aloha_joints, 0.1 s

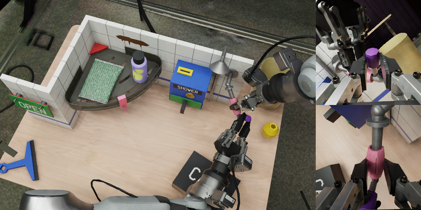R joints 50 72 -115 83 117 -26 -20, 526 1 155, 5 41 -91, 80 -57 -21, 24. L joints 46 -66 45 -92 5 12 -59, 492 -32 167, 98 -18 11, -8 -80 -60, 18. Camera 83 78 994, 41 14 -90, 32 -95 0
[0.809, -1.158, 0.779, -1.610, 0.086, 0.214, -1.034, 0.18, 0.872, 1.257, -2.013, 1.456, 2.043, -0.461, -0.344, 0.24]

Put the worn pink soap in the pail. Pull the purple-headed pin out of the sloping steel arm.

[0.811, -1.162, 0.784, -1.636, 0.093, 0.232, -1.037, 0.00, 0.872, 1.257, -2.013, 1.456, 2.043, -0.461, -0.344, 0.00]
